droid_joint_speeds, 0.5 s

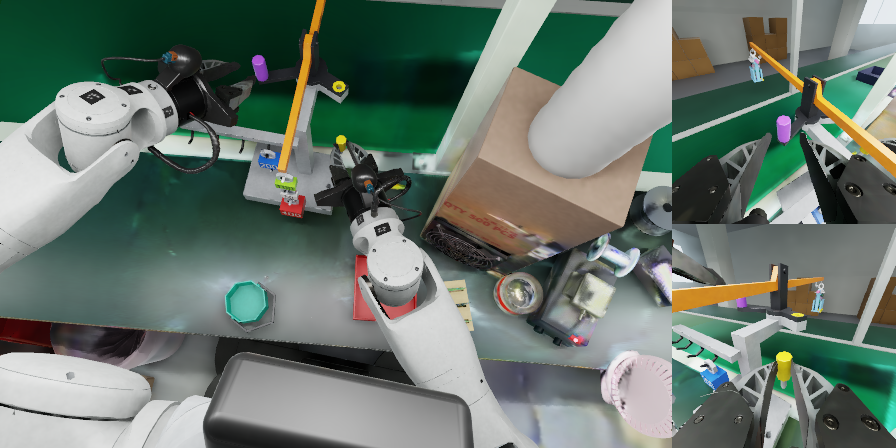R joints -96 -77 53 -106 7 18 -9, 449 65 208, 85 47 -24, 49 -87 0, 18. L joints 92 -21 -78 -113 -65 26 -2, 498 239 294, 77 -41 -50, -47 -88 0, 41. Camera 107 6 907, 27 5 -96, 20 -98 0

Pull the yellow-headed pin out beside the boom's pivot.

[0.03, -0.07, -0.07, 0.64, -0.07, -0.57, 0.10, 1.00, 0.00, 0.00, 0.00, 0.00, 0.00, 0.00, 0.00, 0.49]
